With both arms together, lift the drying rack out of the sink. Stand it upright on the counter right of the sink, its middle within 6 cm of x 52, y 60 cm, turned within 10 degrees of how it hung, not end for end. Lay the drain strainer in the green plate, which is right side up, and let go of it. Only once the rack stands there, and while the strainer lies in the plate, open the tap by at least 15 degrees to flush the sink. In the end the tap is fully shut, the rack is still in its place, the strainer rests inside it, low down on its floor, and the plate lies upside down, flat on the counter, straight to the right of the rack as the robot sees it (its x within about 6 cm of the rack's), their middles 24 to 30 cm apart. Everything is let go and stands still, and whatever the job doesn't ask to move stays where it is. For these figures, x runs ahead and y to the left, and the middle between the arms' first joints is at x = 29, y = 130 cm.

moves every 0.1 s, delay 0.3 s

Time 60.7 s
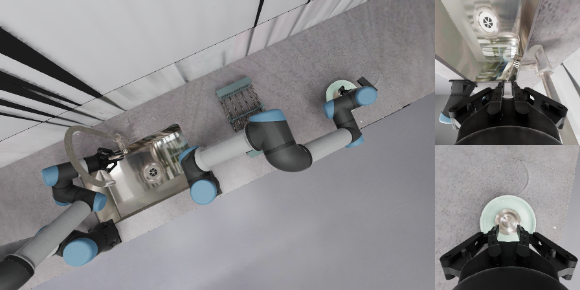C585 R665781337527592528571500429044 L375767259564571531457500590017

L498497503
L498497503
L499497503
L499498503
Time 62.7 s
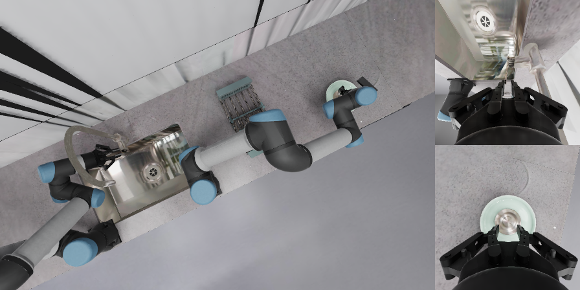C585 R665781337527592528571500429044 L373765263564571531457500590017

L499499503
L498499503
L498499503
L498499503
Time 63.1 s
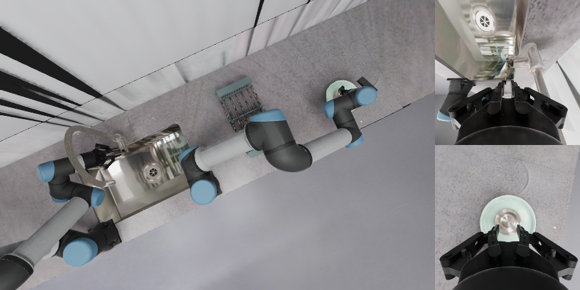C585 R665781337527592528571500429044 L373765264564571531457500590017

L498499503
L498499503
L498500503
L498500504
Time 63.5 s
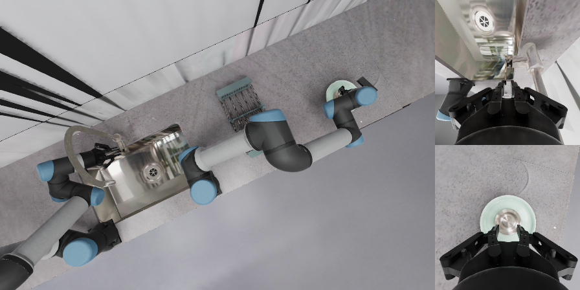C585 R665781337527592528571500429044 L372764265564571531457500590017

L498499504
L500500500
L500500500500500500500
L500500500
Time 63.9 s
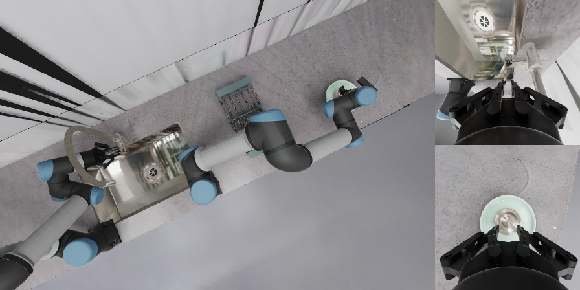C585 R665781337527592528571500429044 L372764265564571530457500590017

hold
L500498498
L500496496
L492485491500500500540
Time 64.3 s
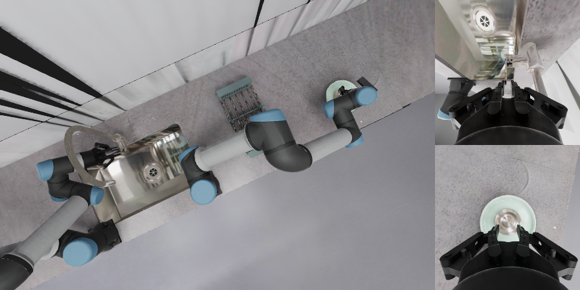C585 R665781337527592528571500429044 L372764264564570530457501590017

L484476488500500500540
L477470485500500500540
L476471486501500500540
L484481492501500500540
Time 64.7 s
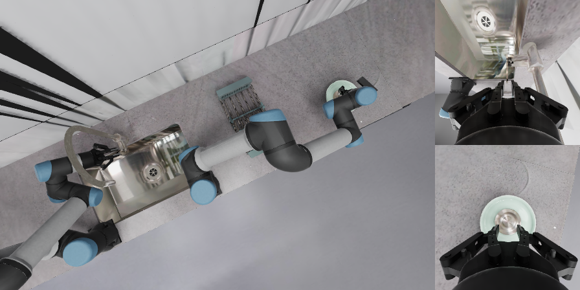C585 R665781337527592528571500429044 L369759261564571530457501590038

L493491497501500500528
L500498501500500500516
hold
hold
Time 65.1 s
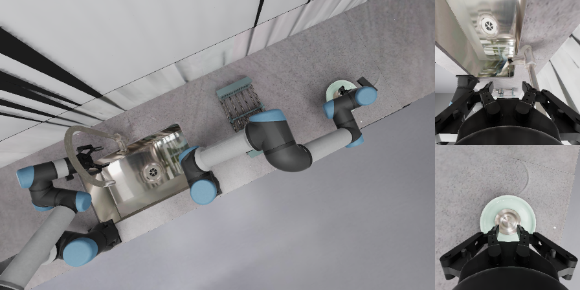C585 R665781337527592528571500429044 L364753258564570530457500590082

hold
hold
R506510506
R517530518
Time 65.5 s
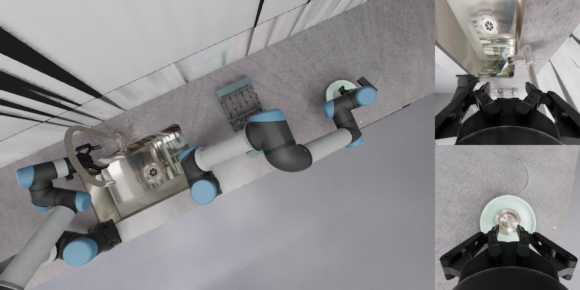C585 R665781337527592528571500429044 L364753258564570530457501590085

R521540524
R513530516
R503513505
R499505499
R500504499
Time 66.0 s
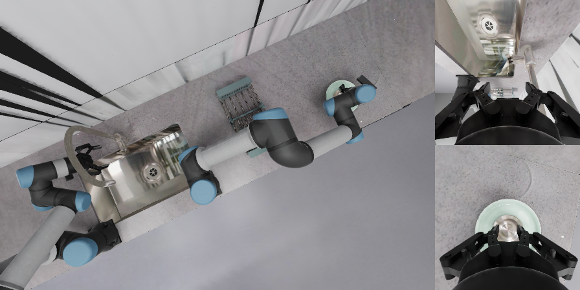C585 R671790344528592528571500430044 L364753259564570530457500590085

R500504499
R500504499
R500504499
R500503499
R500502500
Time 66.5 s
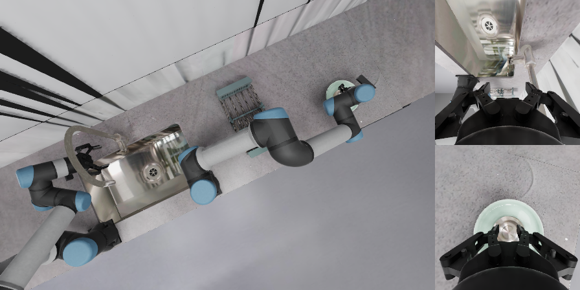C585 R671791343528592528571500430044 L364753259564570530457500590085

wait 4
R500502500
R500503499
R500503499
R500503499
R500502500
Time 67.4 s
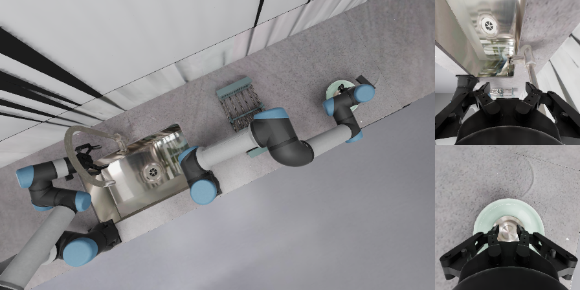C585 R671792343527592528571500429044 L364753259564570530457500590085

R500503499
R500503499
R500504499
R500504500
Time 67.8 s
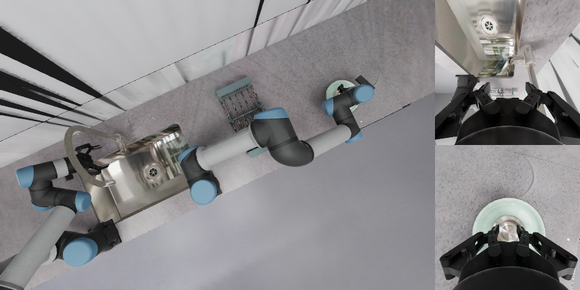C585 R671793343527592528571500429044 L364753259564570530457500590085

R500504500
R500503499
hold
hold
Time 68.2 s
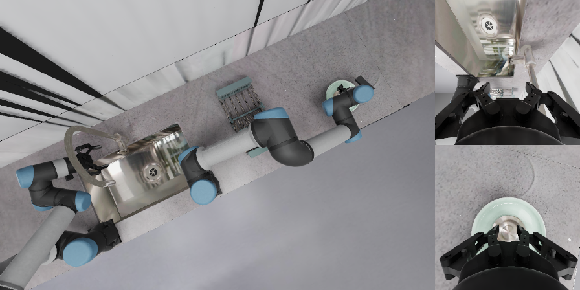C585 R671794343527592528571500429044 L364753259564570530457500590085

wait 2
R500500500500500500460
R500500500500500500460
R500499500500500500460
R500499500500500500467
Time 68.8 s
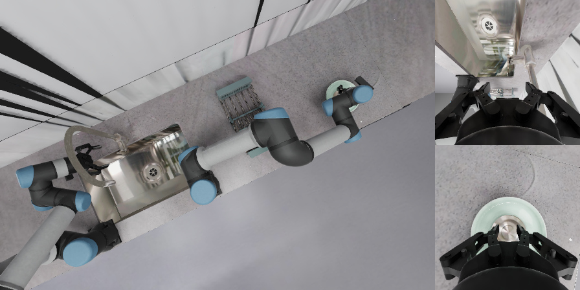C585 R671794343527592528571500429042 L364753259564570530457500590085

R500499500500500500467
R500498500500500500467
R500492500
R500486500
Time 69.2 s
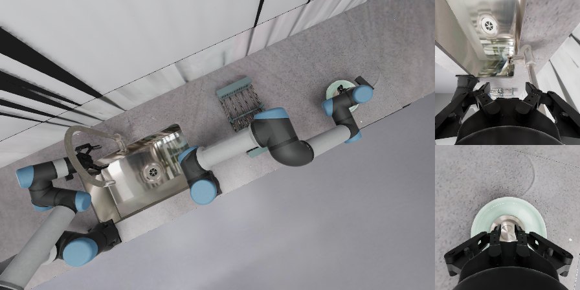C585 R671794343528592528571500429033 L364753259564570530457500590085

R500472500
R501459500
R502458500
R502465501
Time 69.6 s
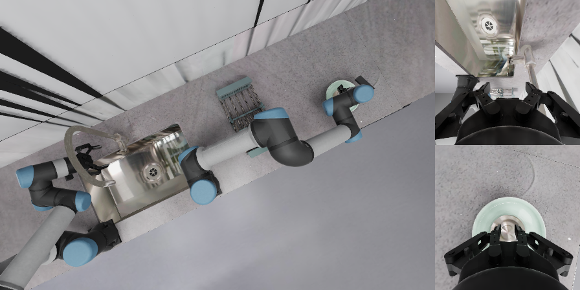C585 R670792343527592527571501429033 L364753259564570530457500590085

R502478501
R502485501
R502490501
R502491501
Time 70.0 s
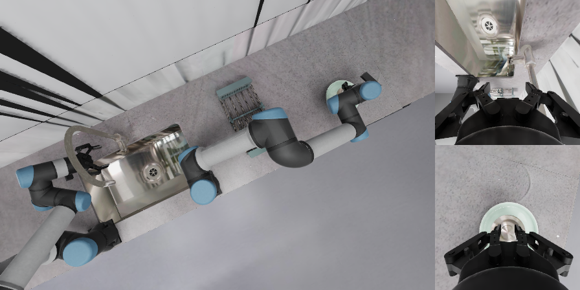C585 R670782343526592527571501429033 L364753259564570530457500590085

R501493501
R501496500
R501498500
hold
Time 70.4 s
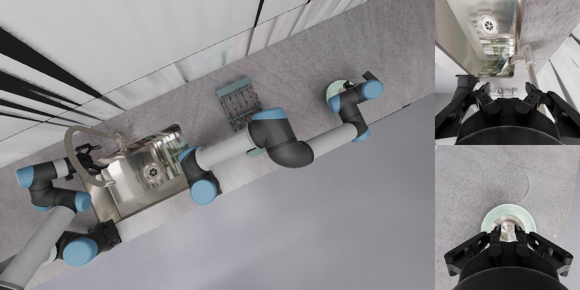C585 R671780343527592528571500429033 L364753259564570530457500590085

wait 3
R497499501
R487495505499498500490
R473490510499495500490
R457485515499491500490
R442482517500488501490
